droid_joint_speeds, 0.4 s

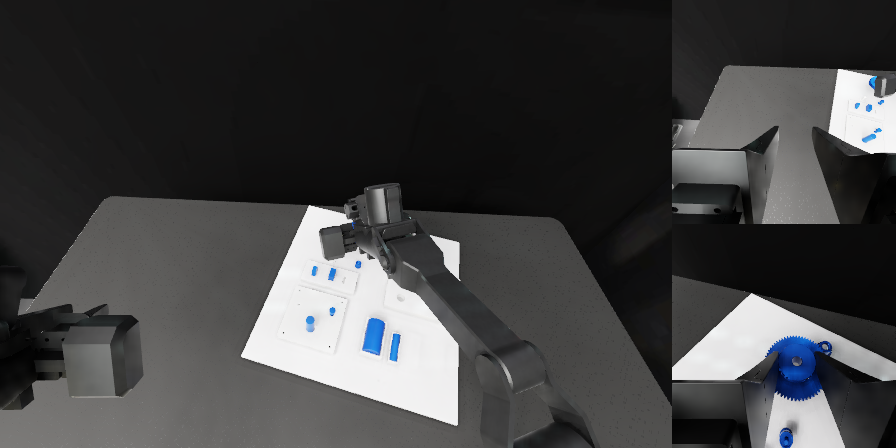R joints 17 144 121 -19 0 0, 633 -65 62, 71 21 -67, 28 -96 0, 30. L joints 1 71 73 -44 0 1, 356 257 270, 76 2 -65, 1 -100 -1, 32. Camera 234 16 581, 62 -6 -78, -2 -100 6

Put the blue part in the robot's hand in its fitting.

[-0.01, 0.00, 0.00, 0.00, 0.00, 0.00, 0.73, 0.00, 0.00, 0.00, 0.00, 0.00, 0.00, 0.63]
